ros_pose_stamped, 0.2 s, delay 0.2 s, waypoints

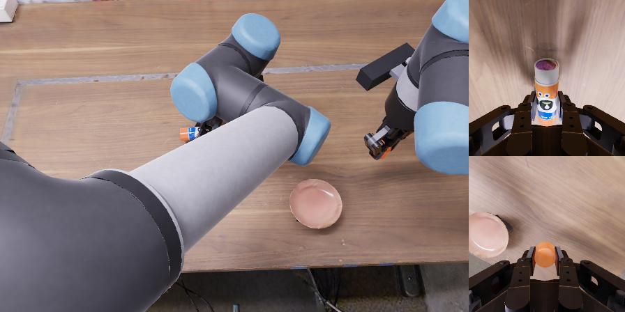R 458 -266 166, 0 0 -100, 50 -86 0, 25. L 579 59 44, -2 38 -93, -100 -3 1, 25. Camera 155 5 752, 45 -2 -89, -5 -100 -1
right_pose: {position: {x: 0.4585, y: -0.2662, z: 0.1658}, orientation: {x: -0.965, y: -0.261, z: 0.002, w: 0.001}}
right_gripper: {position: 0.0247}
left_pose: {position: {x: 0.5791, y: 0.0588, z: 0.0437}, orientation: {x: -0.705, y: 0.683, z: 0.141, w: 0.130}}
left_gripper: {position: 0.0252}

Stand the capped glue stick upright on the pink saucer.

right_pose: {position: {x: 0.4587, y: -0.2662, z: 0.1659}, orientation: {x: -0.965, y: -0.261, z: -0.001, w: 0.001}}
right_gripper: {position: 0.0003}
left_pose: {position: {x: 0.5579, y: 0.0348, z: 0.0837}, orientation: {x: -0.722, y: 0.692, z: 0.011, w: 0.007}}
left_gripper: {position: 0.0000}
